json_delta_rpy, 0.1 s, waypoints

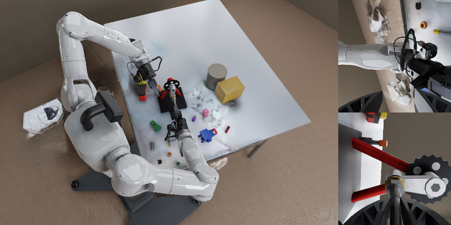R 424 65 107, 37 93 0, -9 3 100, 10. L 333 114 266, -10 -86 -50, 29 45 -84, 42. Camera -6 -449 1199, 30 41 -86, 81 -59 0

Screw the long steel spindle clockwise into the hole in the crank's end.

{"right": {"position": {"x": 1.8, "y": 3.6, "z": -0.4}, "rotation": {"roll": 4.4, "pitch": 10.8, "yaw": 0.3}, "grip": 0.00}, "left": {"position": {"x": 0.0, "y": 0.0, "z": -0.2}, "grip": 0.48}}
